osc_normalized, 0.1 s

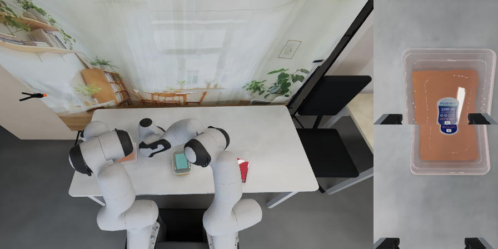R 458 250 99, -2 16 -99, 98 20 1, 55. L 417 482 95, 6 -15 -99, 98 21 3, 55. Camera -148 -40 1255, 57 2 -82, 2 -100 -1

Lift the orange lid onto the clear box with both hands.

[0.018, 0.064, -0.004, -0.005, -0.007, 0.004, -0.53, 0.012, 0.073, -0.007, 0.005, 0.000, 0.003, -0.52]
